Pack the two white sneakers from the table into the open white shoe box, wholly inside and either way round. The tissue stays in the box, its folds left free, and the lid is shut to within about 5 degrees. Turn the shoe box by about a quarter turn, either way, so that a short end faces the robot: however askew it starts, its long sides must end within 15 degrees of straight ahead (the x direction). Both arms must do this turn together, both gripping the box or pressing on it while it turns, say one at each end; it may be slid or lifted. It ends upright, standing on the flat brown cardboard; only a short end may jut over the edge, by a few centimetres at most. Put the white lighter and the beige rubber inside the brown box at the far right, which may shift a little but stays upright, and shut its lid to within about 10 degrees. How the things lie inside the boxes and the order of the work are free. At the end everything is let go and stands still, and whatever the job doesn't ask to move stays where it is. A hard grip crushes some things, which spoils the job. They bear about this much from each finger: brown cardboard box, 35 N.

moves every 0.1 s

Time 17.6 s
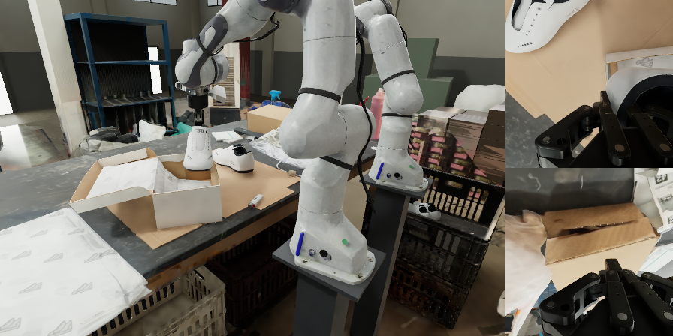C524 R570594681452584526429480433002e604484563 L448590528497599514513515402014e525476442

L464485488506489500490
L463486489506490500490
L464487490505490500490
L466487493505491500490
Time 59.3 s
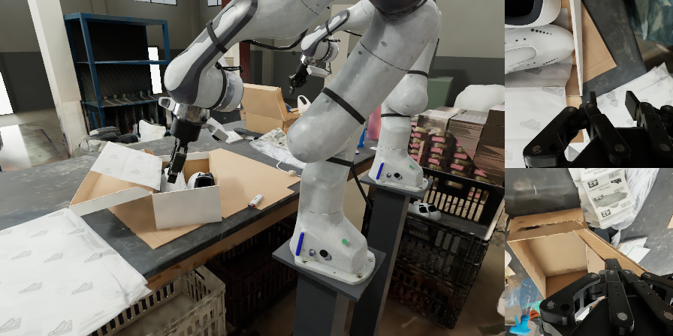C524 R551567656462590523424483437002e640471551 L444591435467594491524500403042e556473395

R501498439498503506498
R495502440498504505498
R490506441498505503514
R488508443498506502505
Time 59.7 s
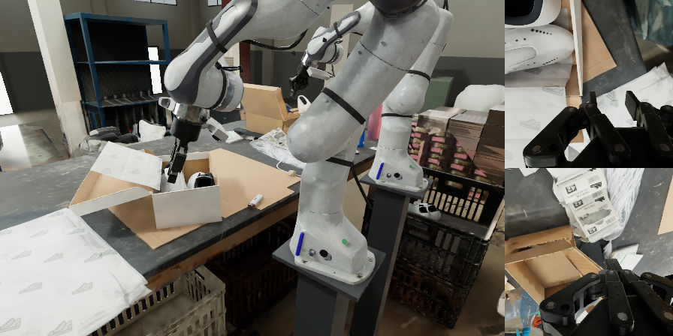C524 R550569642463590521420480443009e648470547 L444591435467594491524500403042e556473395

R488509444498507502505
R487509444498507502500
R489508444498507502500
R490507444498507501500
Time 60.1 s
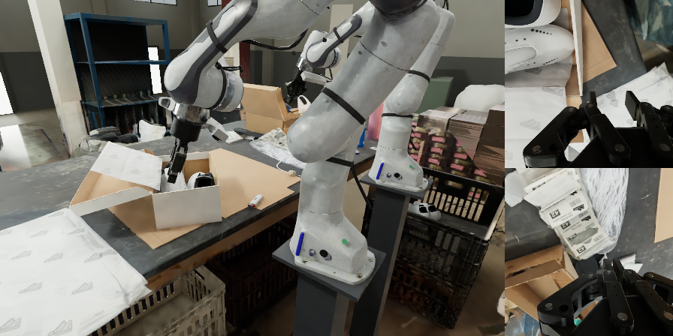C524 R545575628467592521414480453008e647470543 L444591435467594491524500403042e556473395

R491506444499508501507
R491506445499508501507
R492506445499507501507
R492506446498507501500
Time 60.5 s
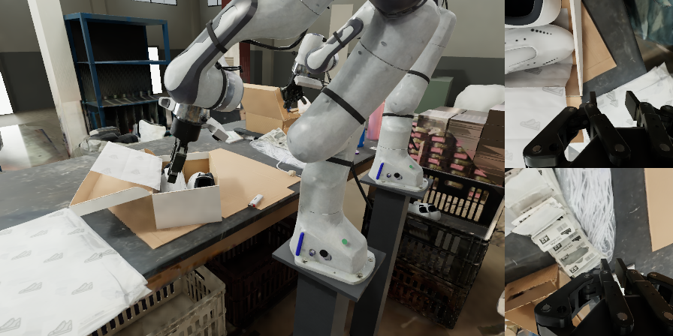C524 R540579614472594520409481463015e645469540 L444591435467594491524500403042e556473395

R493507446498507501500
R494506447498508501500
R495507448498508500507
R496508448498508499507
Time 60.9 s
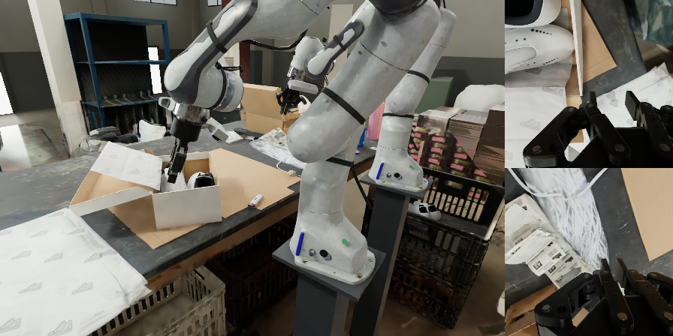C524 R536583600475595519406480473018e644469538 L444591435467594491524500403042e556473395

R496508450498508499507
R496509451498508499500
R495510452498508498500
R495511454498507498500
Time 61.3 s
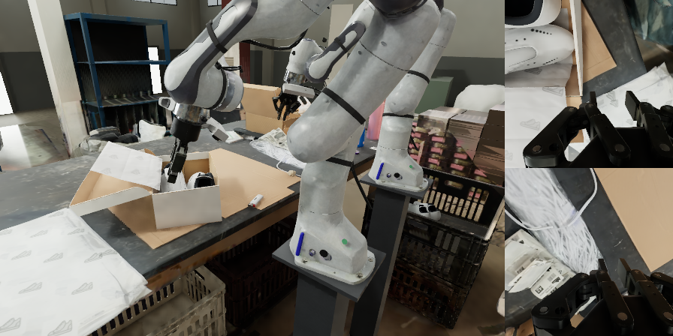C524 R533586587478596517403481483022e642469535 L444591435467594491524500403042e556473395

R493513454498507498508
R491514454498507498508
R490516453498508497508
R488516453497508497500
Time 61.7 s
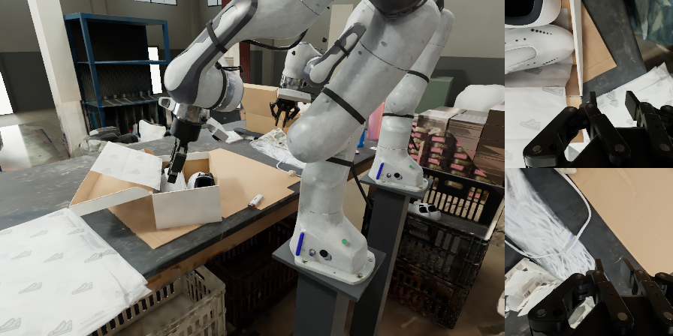C524 R530591573483597516401484494030e639469534 L444591435467594491524500403042e556473395

R486515453497508497500
R484513453497507498500
R483513452497507498507
R483513451496508498507
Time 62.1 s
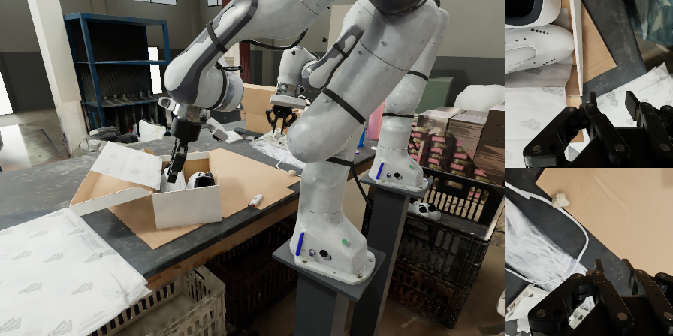C524 R526595560487598514401486505033e634470534 L444591435467594491524500403042e556473395

R483513451496508497507
R483514451496508497500
R483514451496508497500
R483514451495508498500
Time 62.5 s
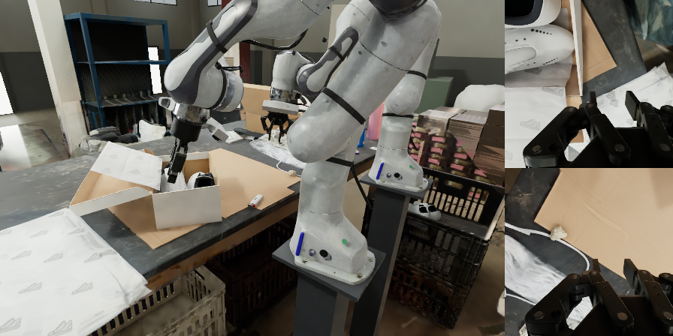C524 R522600546491599511402490516037e627471534 L444591435467594491524500403042e556473395

R483514450495508498507
R483514450495508497507
R484514449495508497507
R484514449495508497500
